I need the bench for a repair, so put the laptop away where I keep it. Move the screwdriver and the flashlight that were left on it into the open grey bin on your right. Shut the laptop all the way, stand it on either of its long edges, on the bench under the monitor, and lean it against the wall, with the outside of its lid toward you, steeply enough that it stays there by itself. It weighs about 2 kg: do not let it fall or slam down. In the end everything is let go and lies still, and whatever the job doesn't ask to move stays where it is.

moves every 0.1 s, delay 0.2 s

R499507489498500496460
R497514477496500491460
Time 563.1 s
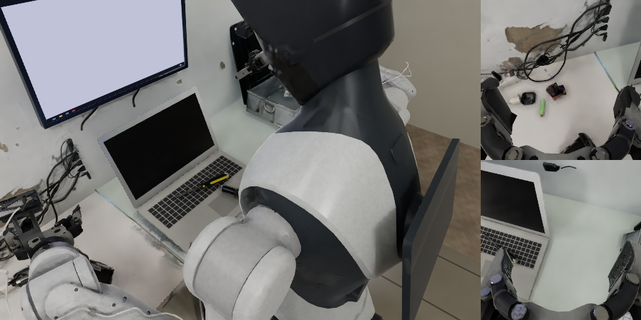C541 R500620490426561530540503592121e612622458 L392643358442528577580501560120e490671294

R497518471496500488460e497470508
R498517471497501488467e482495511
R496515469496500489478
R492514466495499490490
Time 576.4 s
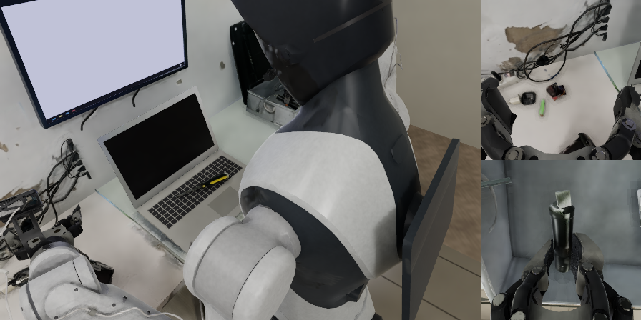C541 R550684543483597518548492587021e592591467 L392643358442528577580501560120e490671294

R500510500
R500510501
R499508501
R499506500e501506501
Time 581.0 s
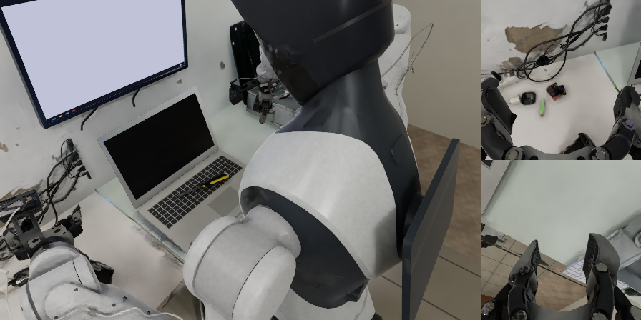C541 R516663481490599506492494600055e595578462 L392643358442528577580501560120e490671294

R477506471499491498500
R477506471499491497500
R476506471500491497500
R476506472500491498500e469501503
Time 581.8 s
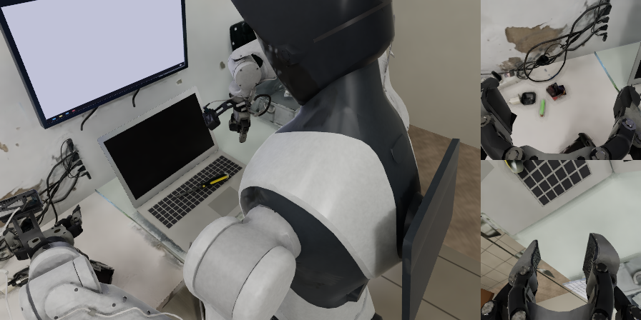C541 R497667458495600502468496595055e571573462 L392643358442528577580501560120e490671294

R476507471500491498500
R476508471500491498500e467508496
R478507474499492498500e470510496
R485505482499495499500
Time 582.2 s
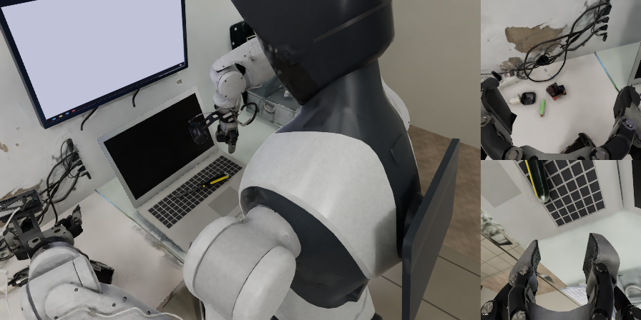C541 R487669447497600502457497590055e559573460 L392643358442528577580501560120e490671294

R489506486500496499500
R490508487500496499500
R490509486500496499500
R492507489500497499500
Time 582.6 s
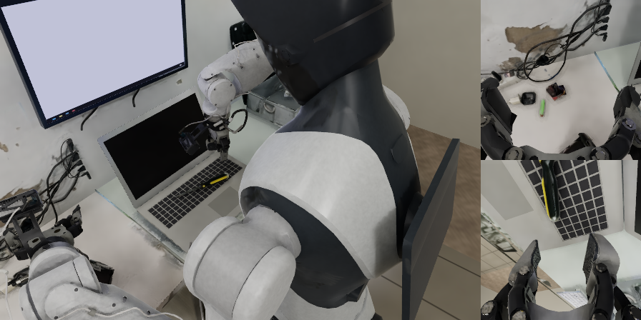C541 R482672441499600501451499587055e551575459 L392643358442528577580501560120e490671294

R494506491500497499500
R495505493
R495504493
R495503494500498500500
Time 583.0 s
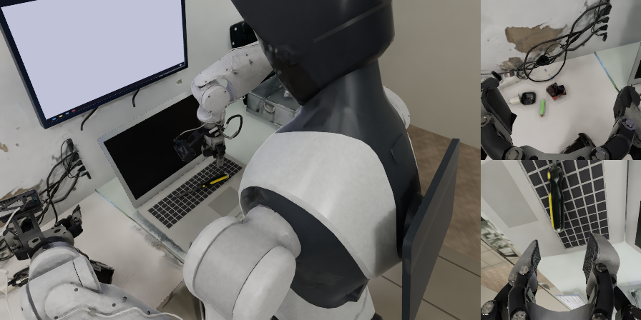C541 R479674438500600501448499586055e546576457 L392643358442528577580501560120e490671294

R496503494e495506500
R496504494e495507501
R497503495499499499500
R498502498
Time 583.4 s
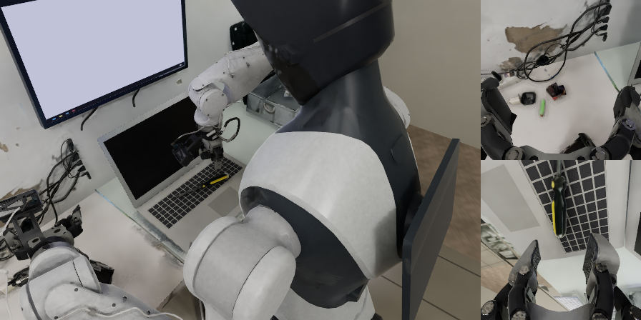C541 R478675436500600501447499585055e544577457 L392643358442528577580501560120e490671294

R499501498
hold
hold
hold
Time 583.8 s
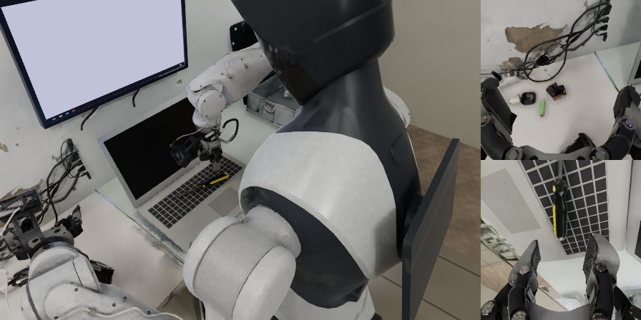C541 R477676435500600500447500585055e543578457 L392643358442528577580501560120e490671294

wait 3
R501512499
R501523499500501501500
R502520500
R503517500
R501517501
R502518501
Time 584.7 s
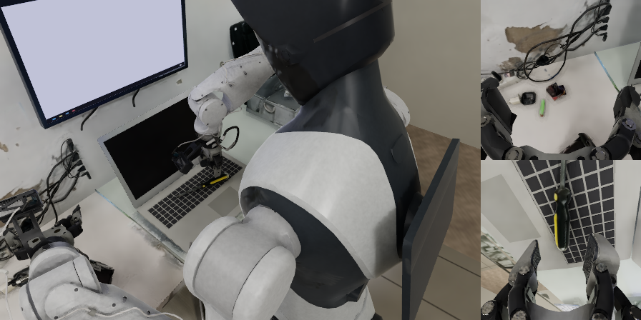C541 R477683434499600500447500585055e542581457 L392643358442528577580501560120e490671294

R501511501
R501509501e500509503
R500509502e500510503
R500509501
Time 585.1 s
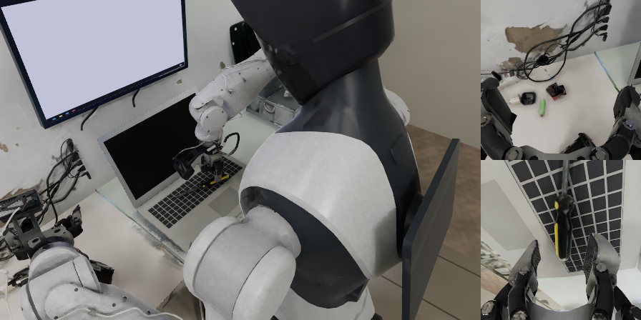C541 R478688434500600500446499584055e540584458 L392643358442528577580501560120e490671294

R500507502
R500505502
R500506502
R500507502
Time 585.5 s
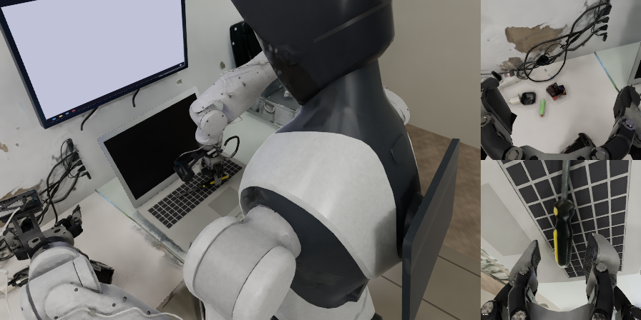C541 R478691434500600500447500585055e540587458 L392643358442528577580501560120e490671294

R500506502
R500503502500501500460
R500501502500501500460
R501501502500501500460
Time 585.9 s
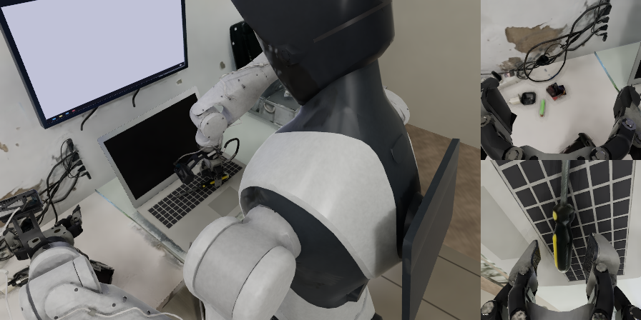C541 R477692434500600500447500585043e540588458 L392643358442528577580501560120e490671294

R501500502500501500476
R500500502501500500481
R500501502501500500482
R500501502500500500482
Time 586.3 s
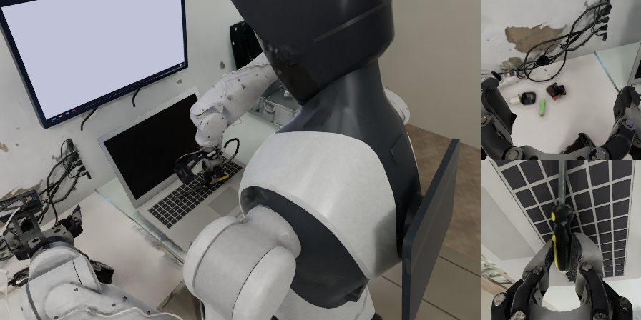C541 R477692434500600499447500585019e540587458 L392643358442528577580501560120e490671294

R501500502
R501500501
R500501502
R500501502
R501492503501501500490
R502484505
R502473504
R501467503
R499464502
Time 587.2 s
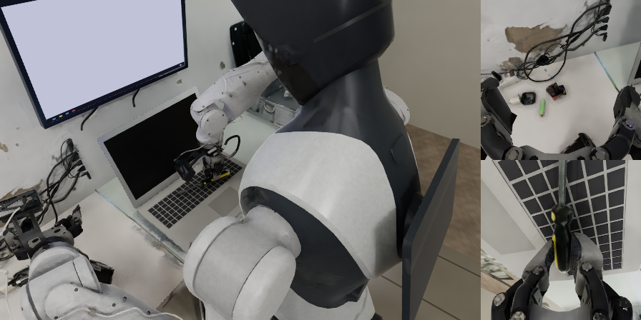C541 R479688436501600501448500586019e542585458 L392643358442528577580501560120e490671294

R500464502
R499477500e509495503
R498490500e504501503
R500499498
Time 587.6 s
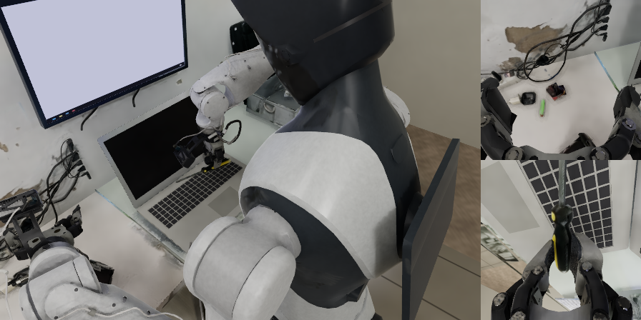C541 R479675437500600501448499585019e546580459 L392643358442528577580501560120e490671294

hold
R500499498
hold
hold
hold
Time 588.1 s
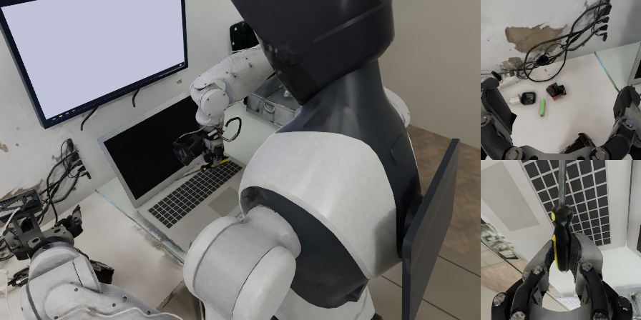C541 R479675437500600500448499585019e548580460 L392643358442528577580501560120e490671294

R506495511501501500490
R513490522501502501490
R517487530501503502490
R518487531501503502490
R518487531502503501490
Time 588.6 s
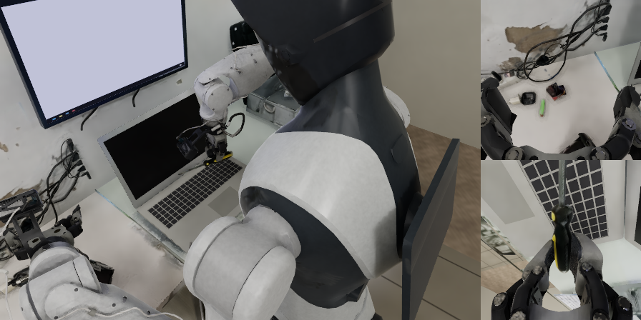C541 R483672444498600501450498587019e553579461 L392643358442528577580501560120e490671294

R511492519
R512492519501502501490
R517491524501502502490
R520489531501503502490
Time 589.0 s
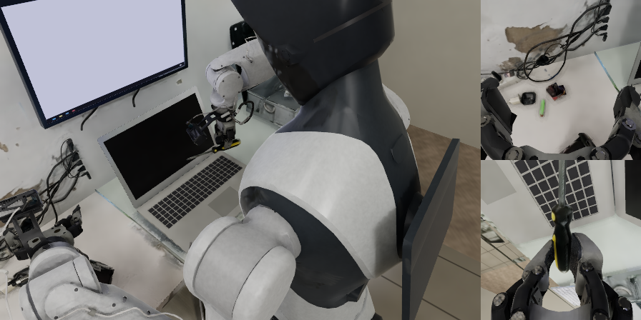C541 R489668453497600503452496588019e563578464 L392643358442528577580501560120e490671294

R512493518
R513495519502503501490
R519495524502504502490
R524494529502505503490
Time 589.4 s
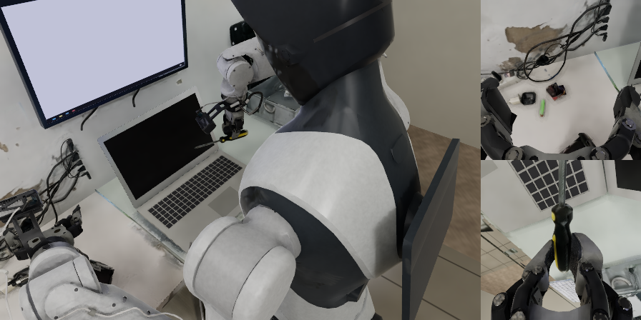C541 R494665461495600504455494589019e572579465 L392643358442528577580501560120e490671294

R514496517501503502490
R515497517501503501490
R520497522502504502490e524501498
R525497528502505503490e530504497
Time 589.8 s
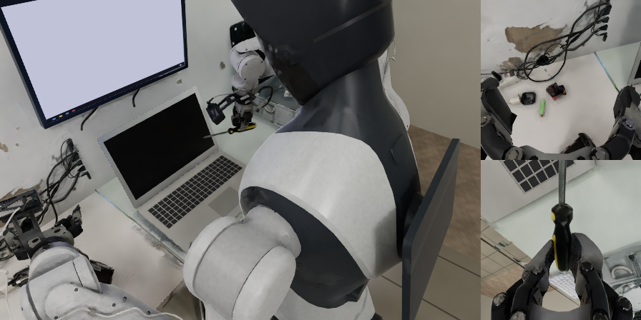C541 R502664471493599507461490591019e582581465 L392643358442528577580501560120e490671294

R515497517501503501490
R515497518501503501490
R520496523502503502490
R525496528502505503490
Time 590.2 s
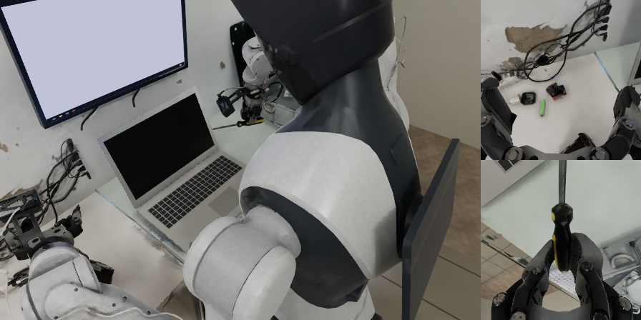C541 R509662479491599510466487593019e591583465 L392643358442528577580501560120e490671294

R515498517501503502490
R515498517501503502490
R520497523502504502490
R524496528502506503490
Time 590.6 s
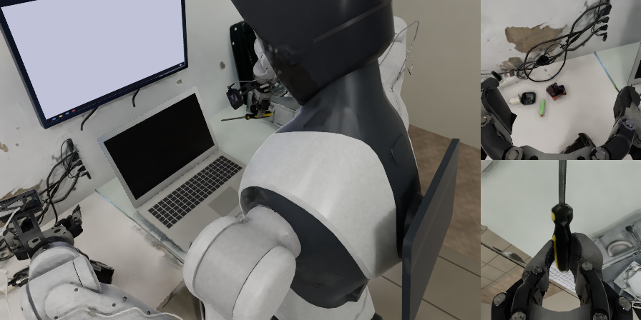C541 R517661488488598513470484594019e600588463 L392643358442528577580501560120e490671294

R514497517501503502490
R515497517501503502490
R520496523502504502490e516511494
R525497529502505503490e518516493
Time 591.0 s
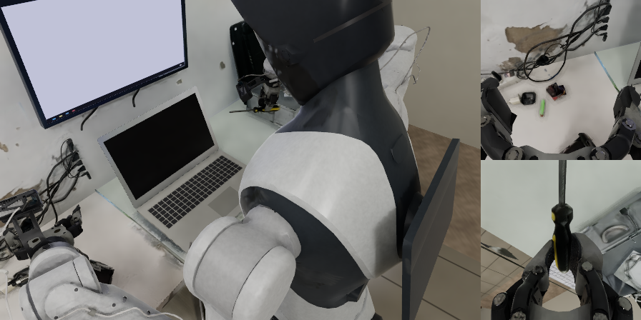C541 R524660496487598516476481595019e606593462 L392643358442528577580501560120e490671294

R515497518501503502490
R515497518501504502490
R519496523502504502490
R524496529502505503490
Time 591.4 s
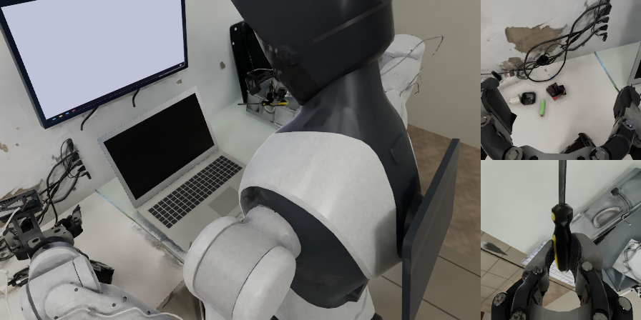C541 R531659504485597519481479596019e612598460 L392643358442528577580501560120e490671294

R514497517501503502490
R513497519502503502490
R516497525502503503490
R521498531502505503490
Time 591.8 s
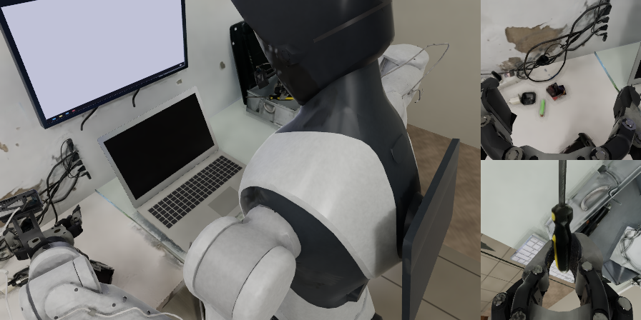C541 R539659513484596522487476596019e615603458 L392643358442528577580501560120e490671294

R512498519501503502490
R511498520501502501490
R513499528501502502490
R518500535502503501490
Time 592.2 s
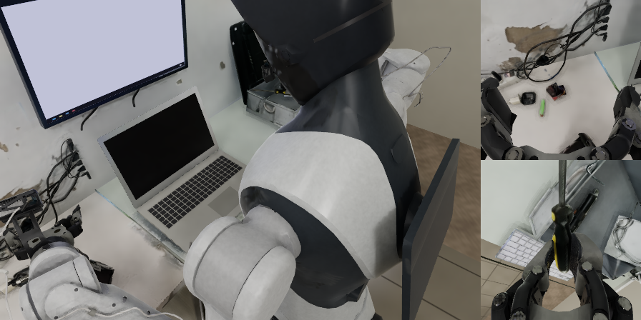C541 R545658522482595525492474596019e616606457 L392643358442528577580501560120e490671294

R512501520
R511501520500502500490
R512501528501502501490
R518501535502504500490
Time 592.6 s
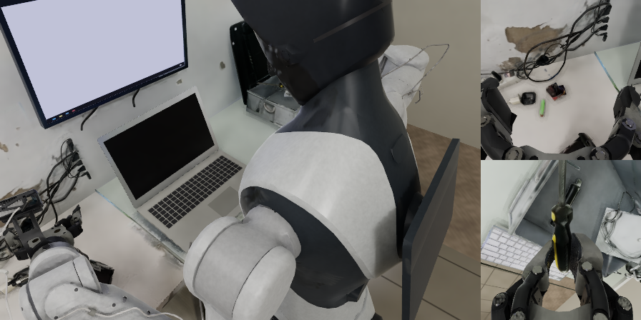C541 R550658533480594527495472596019e615603458 L392643358442528577580501560120e490671294

R512501521
R511503521500502499490
R512505528501502501490
R517506530501503500490e482493508
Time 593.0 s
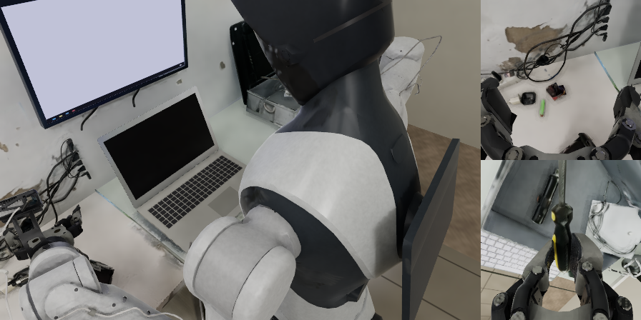C541 R554658544479593529499471596019e610598461 L392643358442528577580501560120e490671294

R515517524
R509525521501501500490
R507521512
R505524505
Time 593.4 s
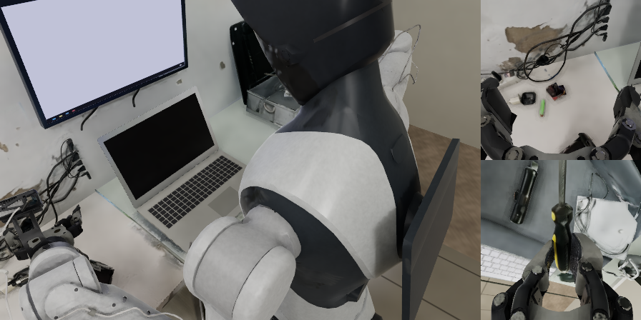C541 R559664555478593531502469595019e604596463 L392643358442528577580501560120e490671294

R500531503
R501535501
R502533501
R501530501
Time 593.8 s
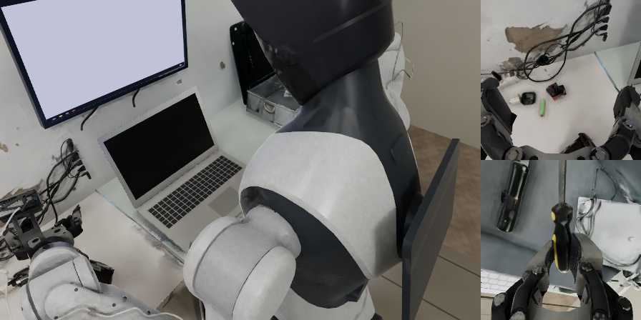C541 R560675557478592531503469595019e600597465 L392643358442528577580501560120e490671294

R501527500
R501522500
R500515500
R500512500
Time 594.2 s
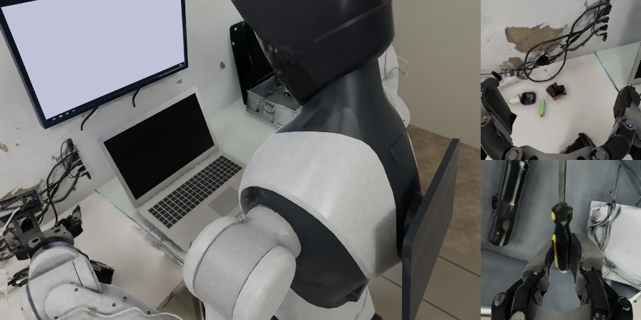C541 R560685557479593531503469595019e596600467 L392643358442528577580501560120e490671294

R500511500
R500510500
R500508500
R499505500
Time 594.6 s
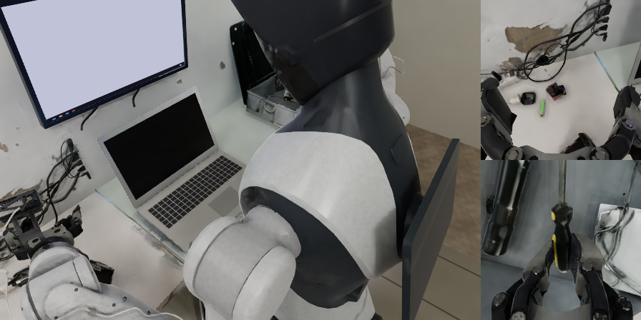C541 R560689557479593531503469595019e595601467 L392643358442528577580501560120e490671294

R499505500
R499506500
R499507500
R499504500
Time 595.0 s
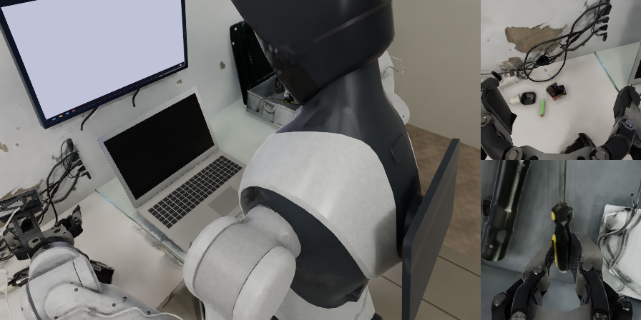C541 R560692557479593531503469595019e594602468 L392643358442528577580501560120e490671294

R500502499499500499524
R500502499499500499524
R499501499500500499519
R499500500
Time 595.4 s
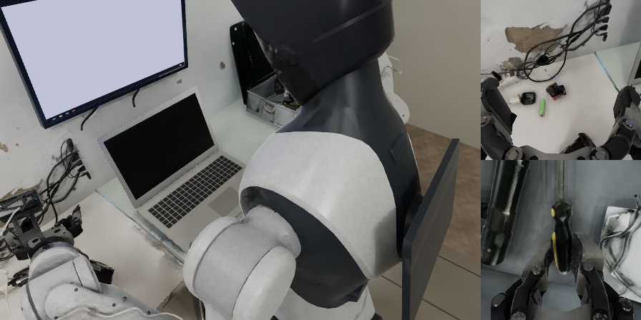C541 R560693557480593531503469595037e593602468 L392643358442528577580501560120e490671294

hold
hold
hold
hold
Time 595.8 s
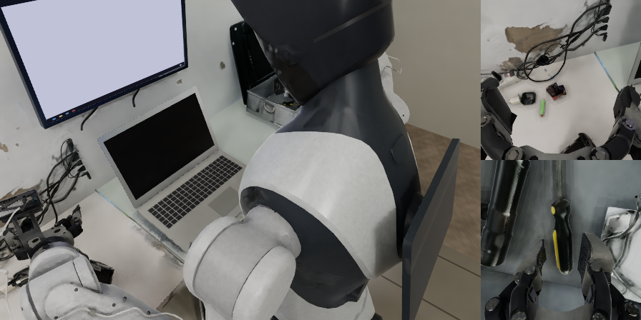C541 R560693557480593531503469595041e593602468 L392643358442528577580501560120e490671294

hold
hold
hold
hold
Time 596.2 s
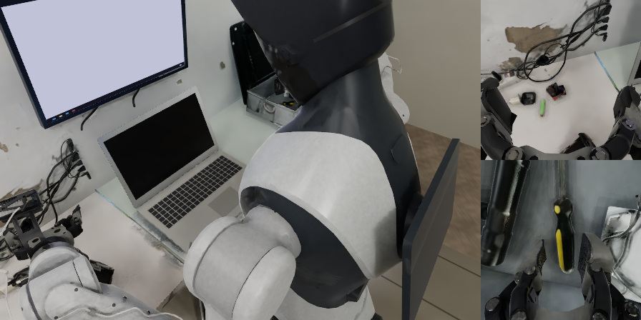C541 R560693557480593531503469595041e593602468 L392643358442528577580501560120e490671294

R500487499
R500473498
R500455499
R501445497
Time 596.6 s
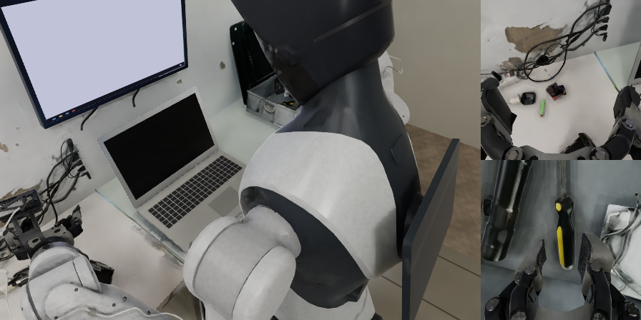C541 R560688556481593531502469595041e595601467 L392643358442528577580501560120e490671294

R497443495
R493446492501500503500
R485456483501497503517
R480464477501495502517
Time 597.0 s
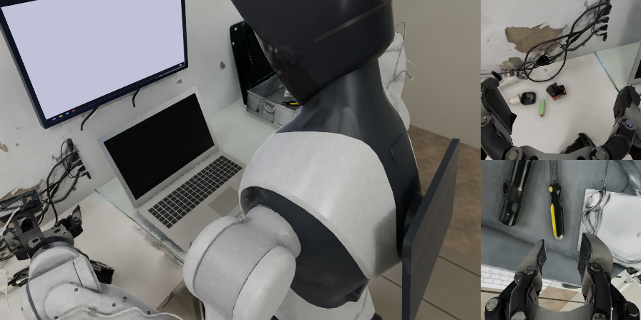C541 R561668554482594530502470595041e604597464 L392643358442528577580501560120e490671294

R475477472501494501511
R474485472501495501500
R475491472500495501500
R476492473500495501500
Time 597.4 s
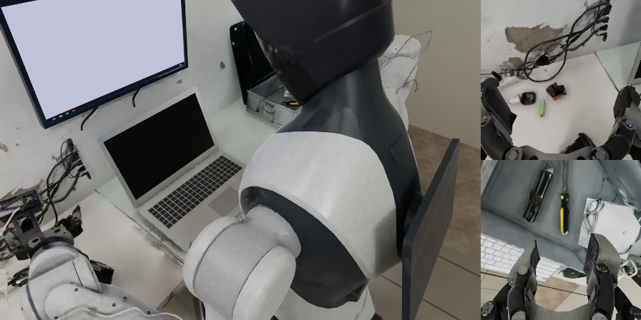C541 R554659543481594530496469595057e610598461 L392643358442528577580501560120e490671294

R476493472501495500500
R475494471501495500500
R483496481500496501500
R484496482500496500500
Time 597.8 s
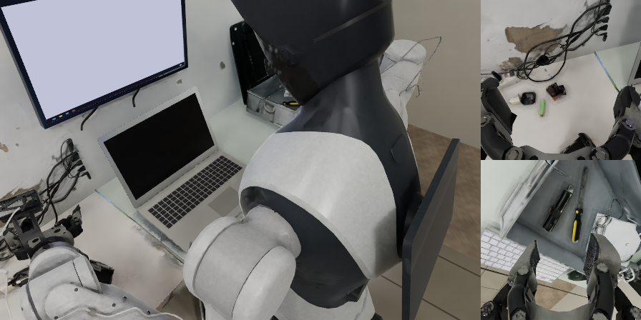C541 R544656532480594529489468594057e613600459 L392643358442528577580501560120e490671294

R481496476500496499500
R475494471501495500500e499503501
R483494482501496500500e499504501
R484497481500496500500
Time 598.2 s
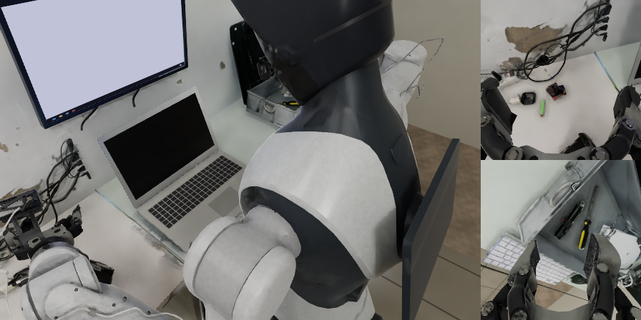C541 R538655524479594528484469594057e613601459 L392643358442528577580501560120e490671294

R482499475500496499500
R477496470500495499500
R484496481500497500500
R484496482500497500500
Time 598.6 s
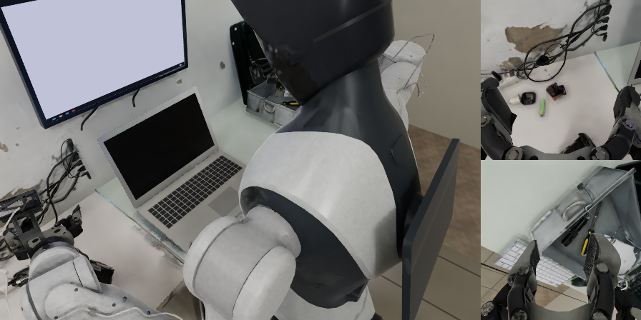C541 R530654514479594527478469592057e612600460 L392643358442528577580501560120e490671294

R481496476500496499500
R476495471501494499500
R485496482501496500500
R485496481500496499500
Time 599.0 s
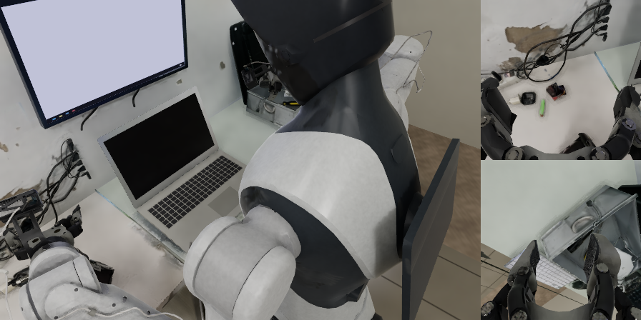C541 R524653506478594526473469591057e610597461 L392643358442528577580501560120e490671294

R480495476500496499500
R475494471501495499500
R485497482501497500500
R484496482501496499500
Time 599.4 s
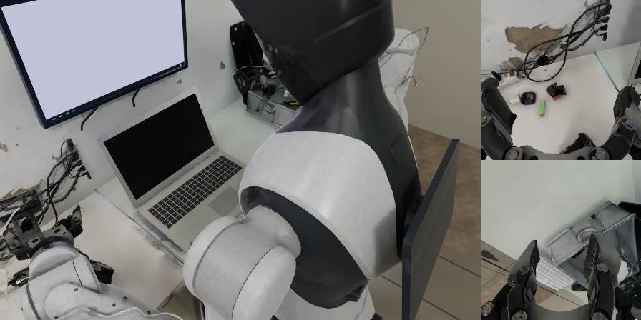C541 R515651496478594525467469589057e605592462 L392643358442528577580501560120e490671294

R479494478500496499500
R473492472500494499500
R483495483501496500500
R483495484501496500500e485480499
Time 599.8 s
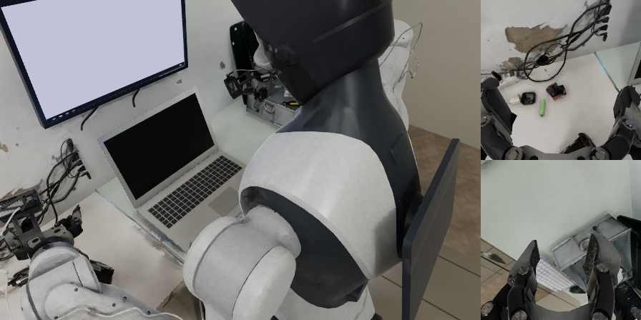C541 R508649487478595524462469587057e599586463 L392643358442528577580501560120e490671294

R478493480500496499500e478475498
R473489477501495498500
R482493486501497500500
R481493486501496500500
